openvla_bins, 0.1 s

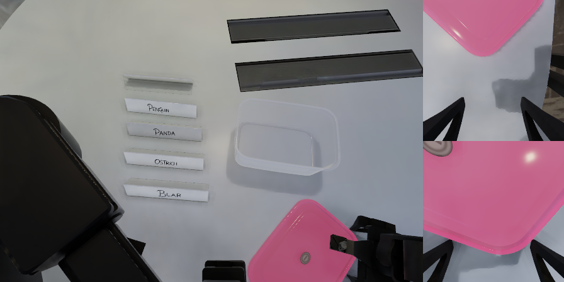R 318 248 491, -5 36 93, 28 -89 36, 95. L 33 277 403, 16 38 91, 2 92 -39, 69. Camera 562, 2 -39 -92

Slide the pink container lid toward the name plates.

130 127 123 126 127 128 241 128 128 128 128 128 128 178
